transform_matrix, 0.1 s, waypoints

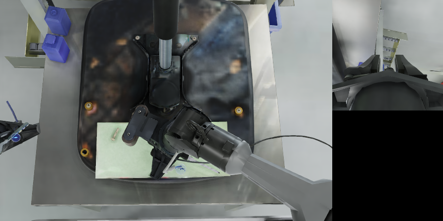R 205 4 102, 10 18 -98, -90 45 -1, 24. L 244 337 130, 48 10 -87, -18 98 1, 23. Camera 27 3 919, 30 0 -95, -2 -100 0
right matrix: -0.434 -0.895 0.102 0.205 -0.877 0.446 0.180 0.004 -0.207 -0.011 -0.978 0.102; gripper: 0.024
left matrix: -0.859 -0.177 0.481 0.244 -0.149 0.984 0.096 0.337 -0.490 0.011 -0.871 0.130; gripper: 0.023

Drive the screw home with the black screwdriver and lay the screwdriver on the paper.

right matrix: -0.413 -0.904 0.113 0.210 -0.899 0.424 0.107 -0.008 -0.144 -0.058 -0.988 0.087; gripper: 0.000
left matrix: -0.859 -0.179 0.479 0.244 -0.155 0.984 0.091 0.337 -0.487 0.004 -0.873 0.130; gripper: 0.024
